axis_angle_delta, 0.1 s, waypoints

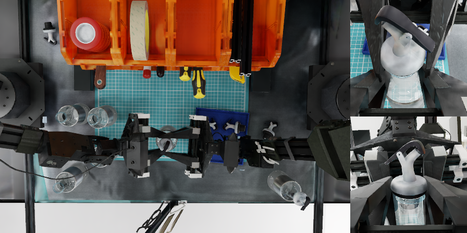R -115 25 164, 7 97 25, 100 -7 -3, 31. L -115 23 125, 0 -84 -54, -100 1 -1, 25. Camera -1 4 866, -7 0 -100, 1 -100 0

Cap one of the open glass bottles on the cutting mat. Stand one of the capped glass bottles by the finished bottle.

right position: 0.1 0.0 -1.5; rotation: -0.84 -0.23 0.49 3.5; gripper: 2.0
left position: 0.1 0.0 -0.1; rotation: 0.82 -0.26 0.52 0.3; gripper: 1.3
